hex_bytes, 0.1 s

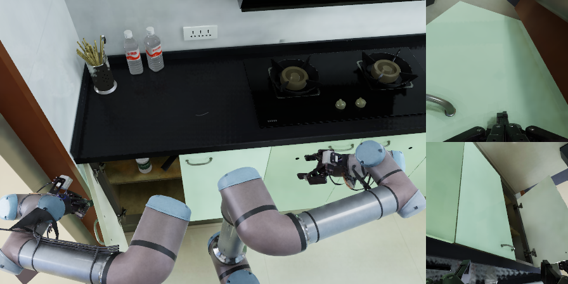R 313 1031 652, -77 55 31, -45 -13 -88, 88. L -453 1158 574, 47 77 43, -67 0 74, 0. Camera 1083, 0 80 59, 100 0 0

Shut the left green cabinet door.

8008008008008008000097CC7EA82B7E78187E3FFE
